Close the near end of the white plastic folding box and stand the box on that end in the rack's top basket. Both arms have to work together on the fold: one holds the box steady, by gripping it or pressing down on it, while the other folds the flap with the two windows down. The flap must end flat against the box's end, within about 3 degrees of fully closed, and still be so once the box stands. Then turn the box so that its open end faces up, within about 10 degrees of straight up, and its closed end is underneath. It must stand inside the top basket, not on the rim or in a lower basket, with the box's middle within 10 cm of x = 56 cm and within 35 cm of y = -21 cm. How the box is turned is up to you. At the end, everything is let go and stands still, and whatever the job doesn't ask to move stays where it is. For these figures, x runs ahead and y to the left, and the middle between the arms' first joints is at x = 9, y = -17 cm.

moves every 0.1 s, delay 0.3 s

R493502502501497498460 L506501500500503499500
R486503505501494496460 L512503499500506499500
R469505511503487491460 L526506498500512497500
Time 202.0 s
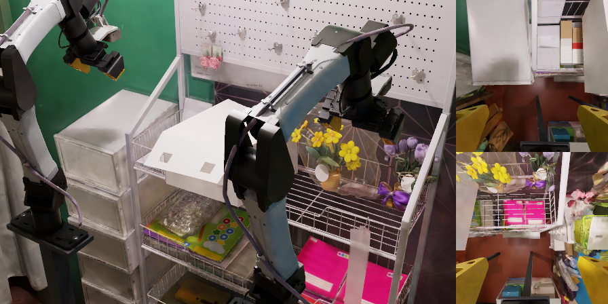C529 R566630502527586543584501446094 L420634594524588541585501447094

R457504514506481487460 L537509498500518496500
R445506515507476484463 L550513496499524495500
R441508516507474482482 L558516495499529494500
R441512518506473480500 L563517493499532493500
R444513517505474479500 L564516491499534492500
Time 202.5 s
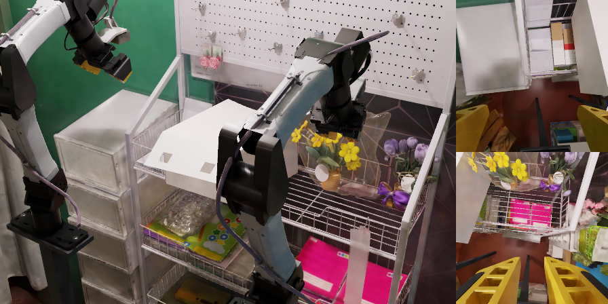C529 R552634507525581553594494466009 L429636594532587538577500436094

R446513516505475478500 L564515490499535492500
R448512517506475478500 L564515489499536492500
R449512517508475478500 L565514489499536491500
R449512517508475477500 L566511490500537490500
R447512517508475477500 L567505491502537488500
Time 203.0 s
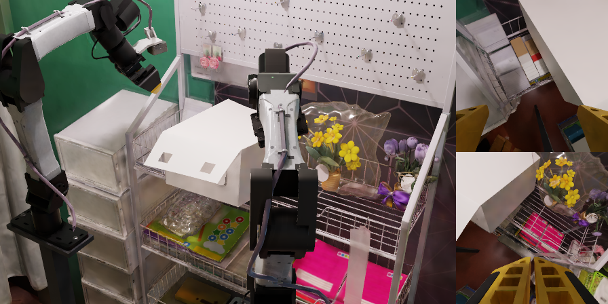C529 R526640515516571568596474505002 L452643594549584522548495413094

R446512519508474477500 L568501492503537487500
R446518522506473476500 L567503491503537487500
R445522523506472475500 L566505491503536487500
R449525523506472476500 L558507491502534487500
R453527522505473477500 L552507491502531488500
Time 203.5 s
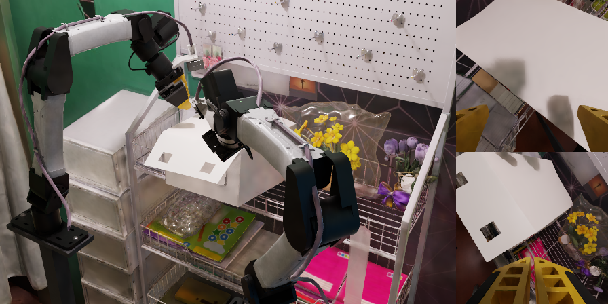C529 R497646525500558581575446538002 L479654592560580493502489401094

R463526519504476480500 L542504493502526488500
R467524516503478483500 L537502493502523489500
R475518510502482487500 L527499494501518490500
R480513506501486490500 L522497495501514491500
R486507502501490494500 L514494495501509492500
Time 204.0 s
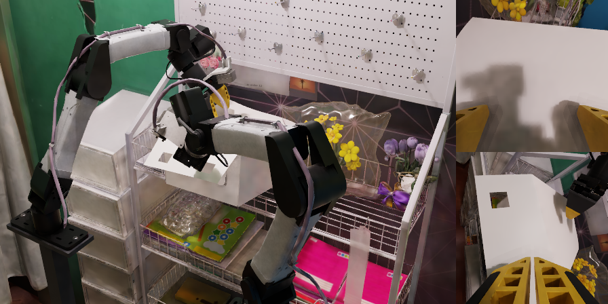C529 R480656536488553584545428552002 L498662590559575471467489406094

R490504500501494498500 L510491496501506493500
R492501499501496500500 L508491496500504494500
R493501499500497500500 L507491497500504494500
R493501499500497500500 L507491497500503495500
R494501499 L507492497500503495500
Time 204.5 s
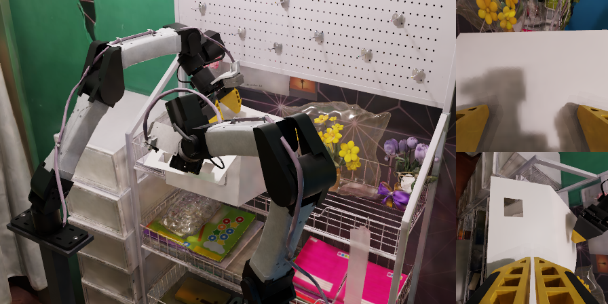C529 R477659538485554583533424556002 L501663590559573466458491410094

R494500499 L507492497500503495500
R494500499 L507492497500503495500
R494500499 L507492497500503495500
R494500499 L507492497500502495500
R494500499 L507492497500502495500
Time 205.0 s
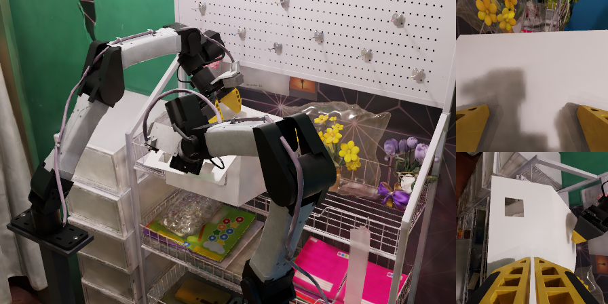C529 R477659538485554583532423556002 L502663590559573466457492410094

R495500499 L506493497499502496500
R496500500 L504494497499502497500
R498500500 L504494497499502497500
L504495498
L504495498
L504496498
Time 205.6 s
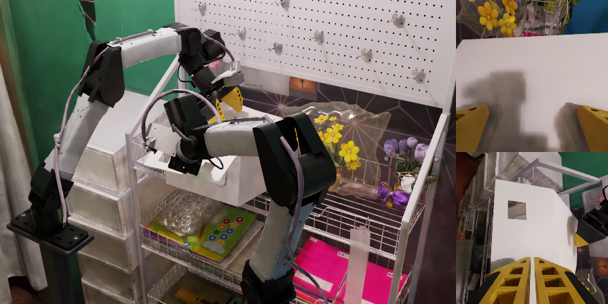C529 R475659537483554582531424556002 L502662590560572466457493410094

L503497498
L503498498
L503498498
L503498498
L503498498
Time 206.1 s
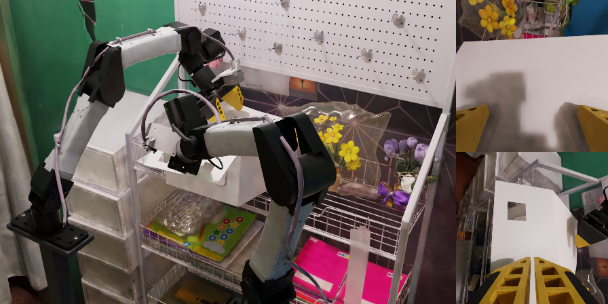C529 R475659537483554583532424556002 L503661590561572465456494410094

L503498498
L503498498
L502499498
L502499499
L502499499
R498501499 L500508498499500500500
R496503498500501499500 L497517497497500500500
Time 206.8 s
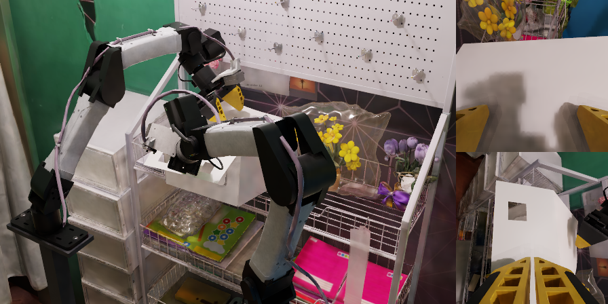C529 R475659537483554583532424556002 L503661590561571464456493411094

R498510500 L494525495495500502500
R501518502 L491521493495500502500
R507528506 L490516494498500503500
R510534509 L491517496499500505500
R514535514 L492517498500499506500
R518533518 L492517500501499506500
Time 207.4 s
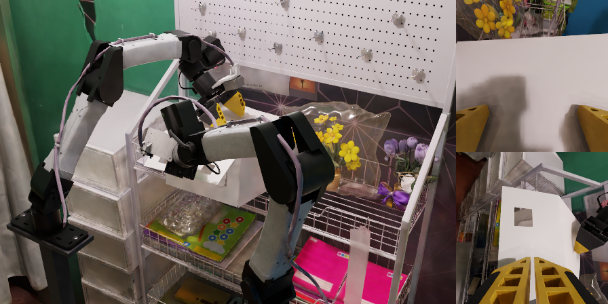C529 R473664537481553583531423556002 L504665589564566461455491411094

R519527520 L492517500501499507500
R518522521 L492517500501499507500
R515516519 L492517501501499507500
R514512518 L492517501501499507500
R512507516 L492517501501499507500
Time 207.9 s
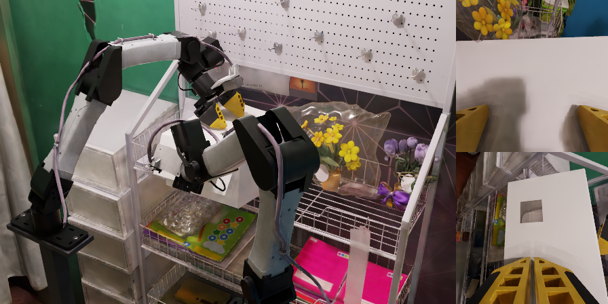C529 R478676544484553583532423555002 L504665588564565460454491412094

R511503515 L492517501501499507500
R507498512 L492517501501499507500
R505495510 L492517501501499506500
R505491501500501502500 L493516501501499506500
R505489494499502503500 L492517500501499507500
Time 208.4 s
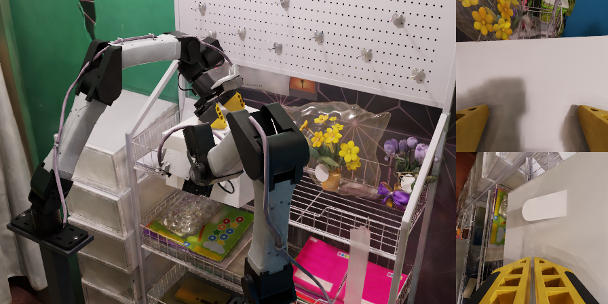C529 R481681548482556581530425558002 L504665588564565460454491412094

R511485476495501506500 L491511502502499506500
R515478461493501511500 L490506503503499506500
R533477456490501516500 L488493507506499504500
R550479459488501519500 L487481512510499502500
R561484463485500520500 L477473521514500499500
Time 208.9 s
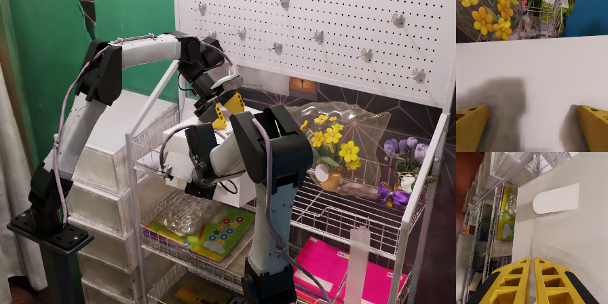C529 R484681541481562576530429564002 L503665588564565459454490412094

R557485464485496521500 L466467529515501496500
R546486488486491522500 L451472537516502496500
R538479515490489523500 L443473541518503494500
R526476545495489521500 L441478539518505494500
R518482556496490519500 L441481535517506495500
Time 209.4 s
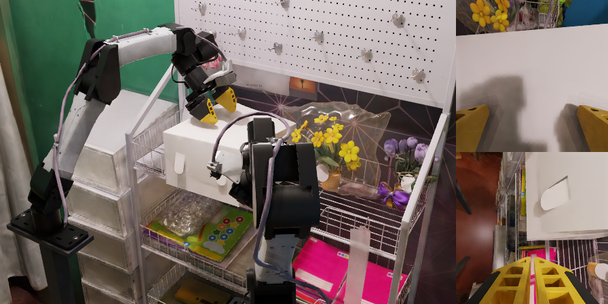C529 R512681523473577558550461577002 L494661593560571462454492412094

R515485561496492517500 L460504522510507498500
R517488562495495516500 L480523513505507500500
R521489562495497514500 L495536501498507503500
R522490562494498514500 L501547496493505506500
R520490554495499512500 L503547496491503507500
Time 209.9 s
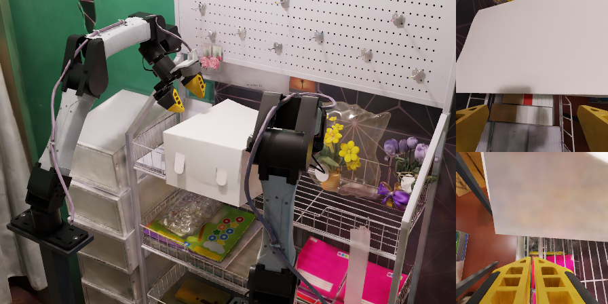C529 R522680544450577541551488585002 L475660606561572468450504413094

R519491548497499510500 L503541494492502507500
R514490534499500508500 L502529495494502505500
R512490526501500506500 L500521496496501504500
R508490514501501505500 L499514497497501503500
R506490509503501503500 L498510497498500502500
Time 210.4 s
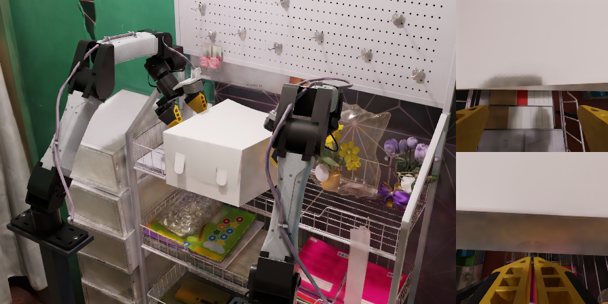C529 R529681565439574530549506587002 L476675605556572459446494416094

R505491504502501503500 L498508498
R505492503502501503500 L498507497
R505492503502501503500 L498507497
R505492503502501502500 L498507497
R505493503 L498507497
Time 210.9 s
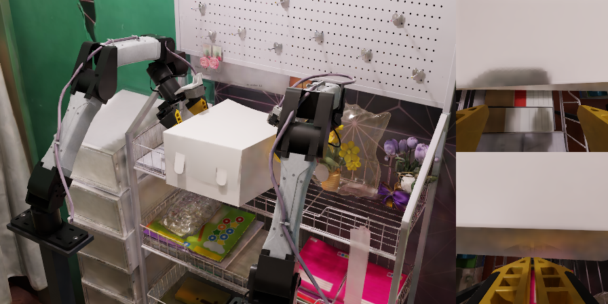C529 R530680568438573530549507587002 L477677605555572458446492416094

R506493502 L498507497
R506493502 L498507497
R505493502 L498505497
R506493502 L499503498
R506493502
R506493502
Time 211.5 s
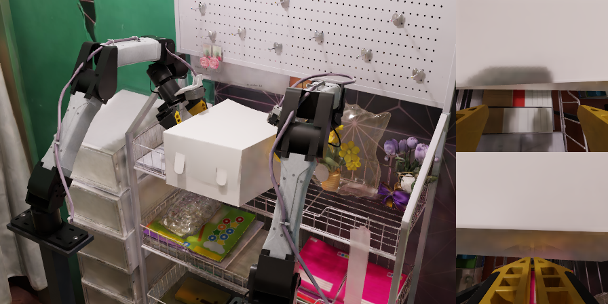C529 R530680568438572530549507587002 L476678604554572457446491416094

R506493502
R506493502
R504494502
R502496502
hold
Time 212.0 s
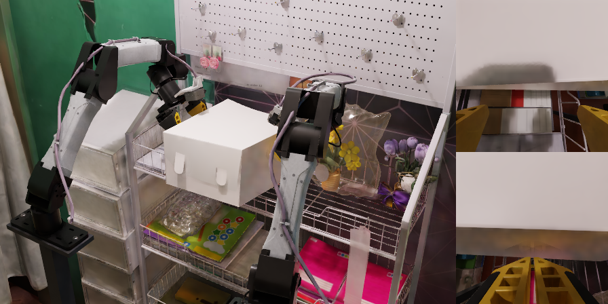C529 R530679568438572530549506587002 L476679604554572457446490416094

hold
hold
hold
hold
hold
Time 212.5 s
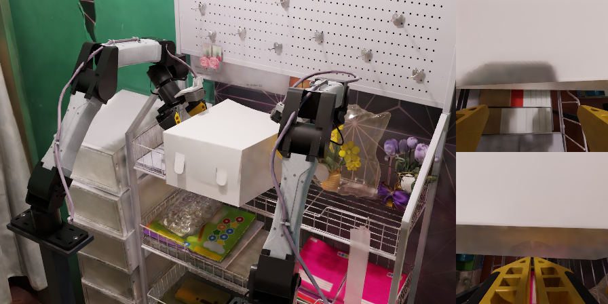C529 R531678569437571532550506587002 L476679604554572457446490416094

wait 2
R495502504500499501500 L506499496
R490504508499498502500 L513500491500499501500
R485502510500499503500 L517497488498499499500
R481500511501499505500 L518491487496499497500
R476496511502499506500 L518485490495499493500
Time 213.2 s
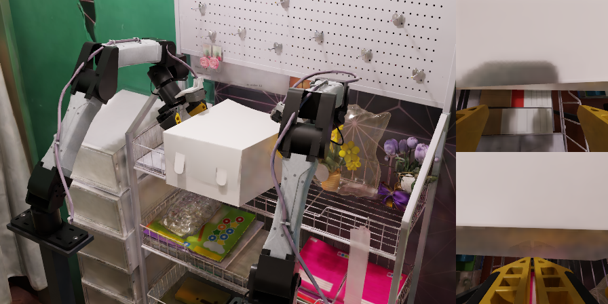C529 R531678570436570532550506587002 L478680603554573457446491416094

R474494513503500507500 L520482490494499490500
R470493513503499508500 L524480487494500488500
R465492510502498510500 L527477483492502486500
R463488505502496510500 L525472480492503486500
R461483502503495510500 L523468478493503486500
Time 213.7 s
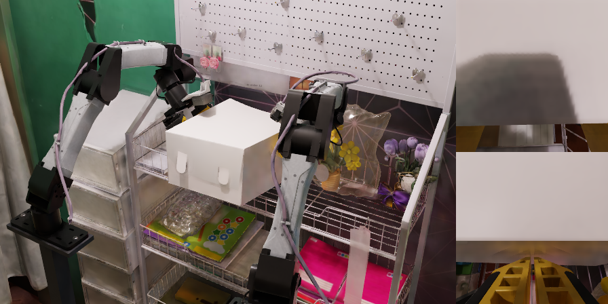C529 R531679573437570535552505585002 L481681603554573458448489415094

R459475499505494508500 L522458476496504484500
R458466496507494507500 L521450474499504483500
R457456493513494504500 L519442469503505480500
R456448490518493500500 L518438467508506477500
R454442485523493497500 L516438462511507475500
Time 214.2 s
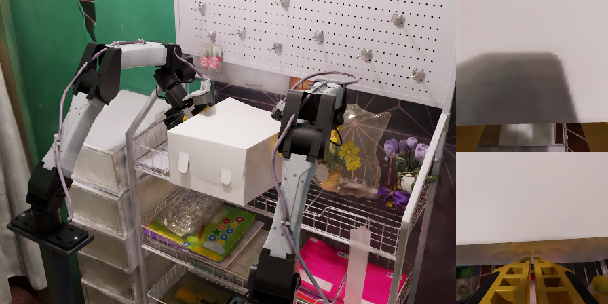C529 R532679574438570536554505584002 L481680602554573458449489414094

R453440482525492496500 L514441458513509474500
R450440477526491495500 L510443453514510474500
R447442475527490494500 L508444450515511473500
R446445473528489493500 L507445448516512473500
R445448472528488492500 L506447447516514473500
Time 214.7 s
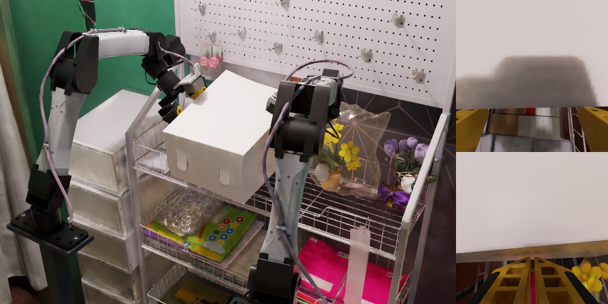C529 R530666570449566555554474580002 L479664599568570478450523417094

R446454473528487491500 L507452448516515474500
R446460474528486490500 L507457449517517475500
R447468476527484489500 L508464452518518477500
R447474478526483488500 L508468453518519478500
R449479482526483487500 L510474456519520478500
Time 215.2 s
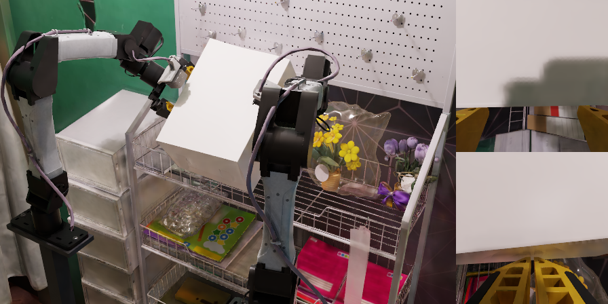C529 R527648564465551578545435562002 L476649592584554500460563433094

R450483484526483486500 L511478458520520479500
R453489488525482486500 L514484462520521481500
R456495492523481486500 L515488465520521482500
R459498499523481486500 L519492471521521483500
R460505503522481485500 L520499473521521485500
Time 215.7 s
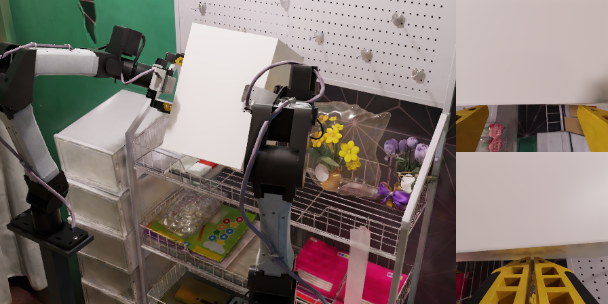C529 R526641561476529593525409535002 L476642591594531513476589462094

R462516508519481486500 L521510478519521488500
R462528511515480486500 L522522483516521491500
R460531511511480488500 L521526484513520494500
R458529509508479489500 L520524484511519495500
R454523504506479492500 L518519481508518497500
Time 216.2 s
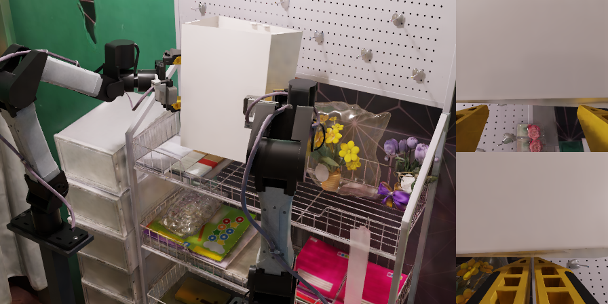C529 R530640568481501598501400501002 L479640596598504517496600498094

R452518500504479494500 L517514479506518498500
R450512496502479496500 L514507475503517500500
R449507493501479497500 L513503472502517500500
R449503492501479498500 L513499470502516500500
R449503492500479499500 L513499470501516500500
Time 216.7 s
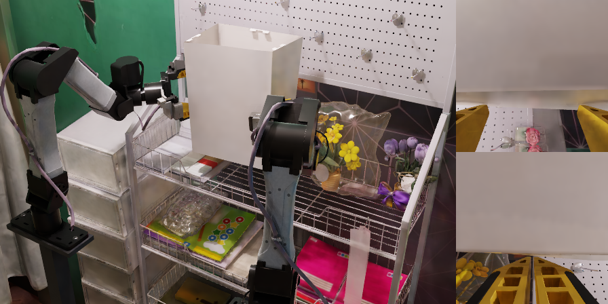C529 R533647574481495598491401493002 L481647601599497514501600510094

R449503492500480499500 L513500470501516500500
R449503492500480499500 L513500470501516501500
R449503492500480499500 L513500470501516501500
R449503492500480499500 L513500471501516500500
R448510492500481500500 L513506471501517501500
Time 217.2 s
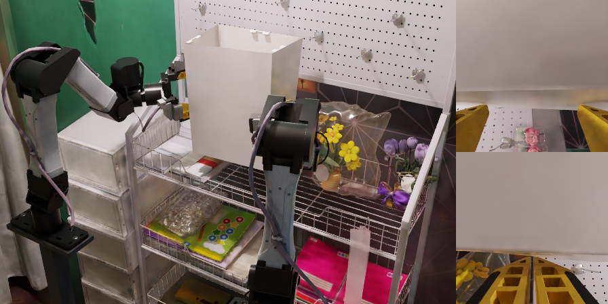C529 R533647574480495598490401493002 L481647601599497514501599510094

R448517491500481500500 L513513471500517502500
R446530491499482502500 L513525472499518503500
R445540490497484503500 L512534473499519504500
R444543490496484504500 L511536473498519505500
R444539491496484504500 L511533473499519504500
R446529491497483504500 L512524471500518502500
R448524492497483503500 L512520470500518502500
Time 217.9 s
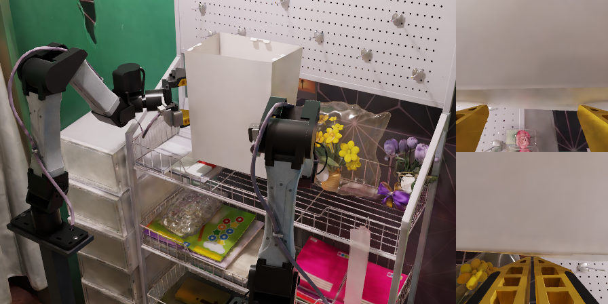C529 R532657573482493598490401491002 L481656602599500511499600509094

R448521492497482503500 L512518469499517502500
R448520492497482503500 L512517470499517501500
R447519491497481503500 L512517471499516501500
R447518491497481503500 L512516471499516501500
R446516491496481503500 L512514471498516501500
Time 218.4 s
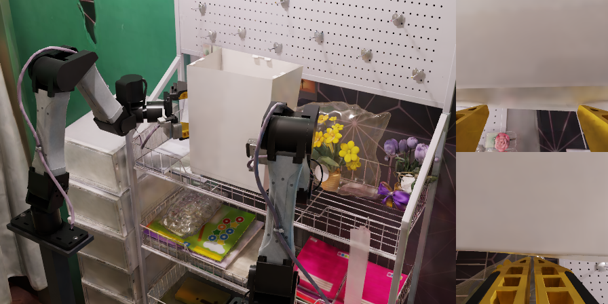C529 R532665573484494599492401493002 L481664602600502509497600508094

R446515491496481502500 L511513471497515502500
R446514491496480502500 L511513471496515503500
R446514491496480502500 L511513471496515503500
R446514491496480502500 L511512471496515502500
R446514491495480502500 L511512471496515502500
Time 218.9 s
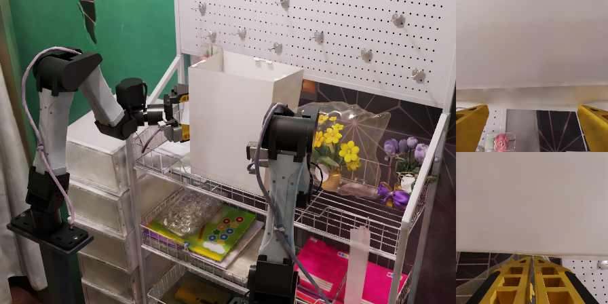C529 R532666574484493599492401492002 L482664602600501508499599510094

R446513491495480502500 L511513471496515503500
R446513491496480502500 L511513471496515503500
R451512489495482502500 L508511476496512502500
R457512488495484503500 L505510481496509502500
R468510486495487503500 L499508489495503502500
R480508485495491504500 L493506498495498502500
R491502483495494504540 L488502507495493501500
R503495481496499505540 L484495516496488500500
R501480470498500504540 L475487506495487500500
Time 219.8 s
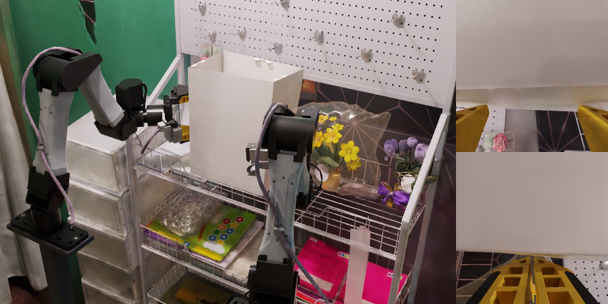C529 R531668573483495598493400493002 L481666602600501509498600509094

R498470460498501505540 L465481496495486501500
R492468454498500505540 L460475485495488501500
R488469454498499505522 L459473480496490500500
R489476460497499504507 L464478481496492500500
R491480464498500504500 L469483484496493500500
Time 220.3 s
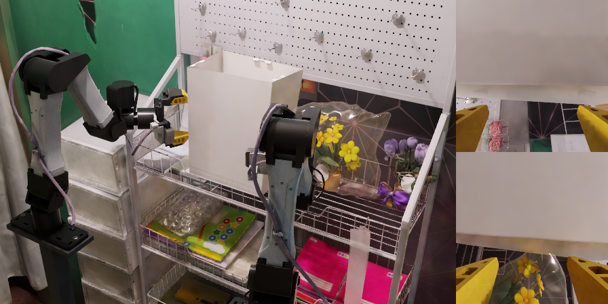C529 R529666562478504597497400504087 L472664597598507517493600499094

R494485473499501503500 L477488490497494500500
R496491478499501503500 L483491495498495500500
R499497486499502503500 L489495501498496500500
R500500489499502503500 L492498505499496500500
R501502492499502503500 L494500506499497500500
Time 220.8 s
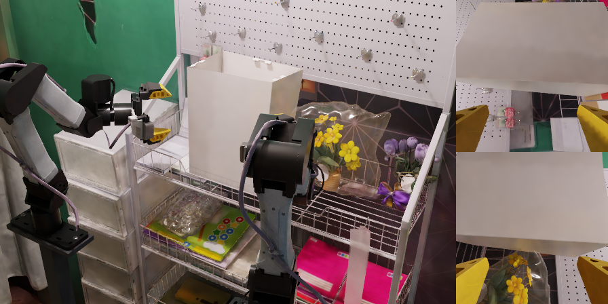C529 R525658551475507596499400507093 L462657587597509522492600495094

R501501492500502503500 L495501506499497500500
R501501492500503502500 L495500506499497500500
R501501492500503502500 L495500506499497500500
R502500492500503502500 L495500506499497500500
R501500492500503502500 L495500506499497500500
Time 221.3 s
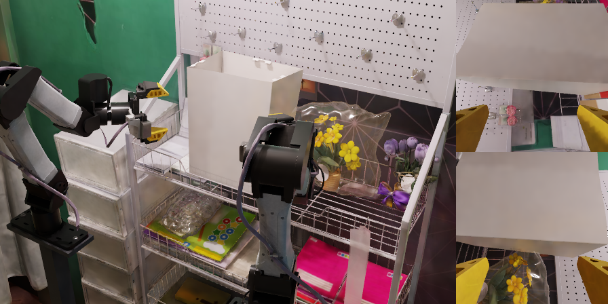C529 R525658550474508596500400508093 L461657587597509523492600494094

R501500492500503502500 L495500506499497500500
R502500492500503502500 L497500504
R502501493500503502500 L498500502
R502501493500503502500 L499500502
R502501493500503502500 L499500502
R502501493500503502500 L499500502
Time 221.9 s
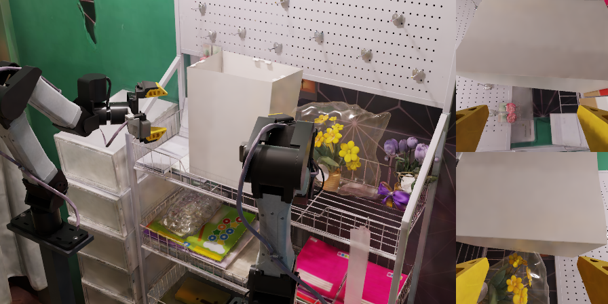C529 R525658550474508596500400508093 L460657588597509524493600494094

R502501493500503502500 L499500502
R502499494500503502500 L499500502
R502497497 L499500502
R502498498
R502501499
R502501499
hold
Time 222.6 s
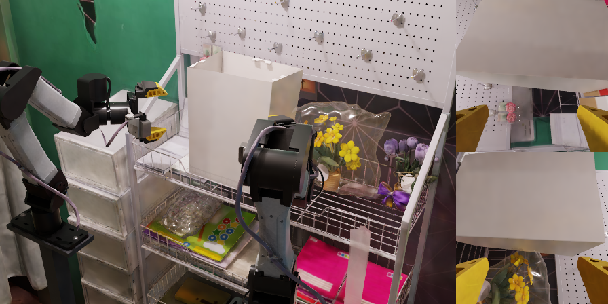C529 R524658548474508596501400508093 L460657588597509525493600493094

hold
hold
hold
hold
hold
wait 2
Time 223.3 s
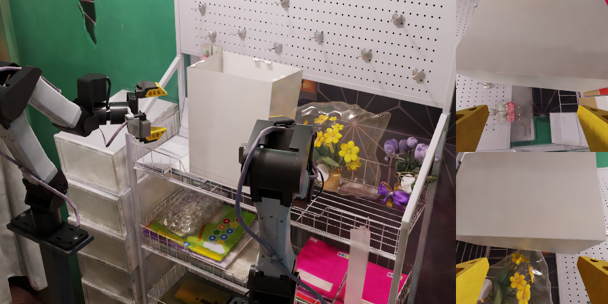C529 R525658548475508597502400509093 L460657589596509525493599493094

hold
hold
hold
hold
hold
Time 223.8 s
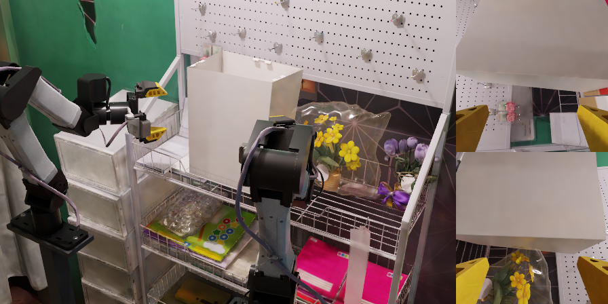C529 R525658548476508597502400509093 L460657589596509525493599493094

hold
hold
hold
hold
hold
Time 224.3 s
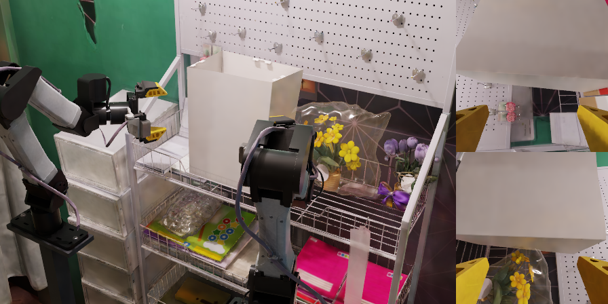C529 R525658548476508597502400509093 L460657589596509525493599493094

done
